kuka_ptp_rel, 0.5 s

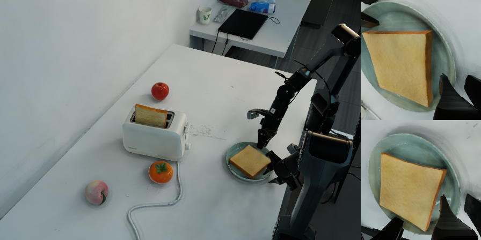R joints 39 86 -26 51 19 4, 170 -92 30, 11 43 -90, -21 -87 -44, 26. L joints -86 95 -36 47 35 -10, 103 39 23, 41 -12 -91, -80 44 -42, 26. Camera 103 773 935, 31 -65 -69, -90 -44 1

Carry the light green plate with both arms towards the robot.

R: PTP_REL {A1 -3.31, A2 -8.87, A3 -1.03, A4 -12.72, A5 8.90, A6 11.28}
R: GRIP(27.2)
L: PTP_REL {A1 -4.25, A2 -6.10, A3 -2.04, A4 -6.96, A5 7.69, A6 5.09}
L: GRIP(26.5)
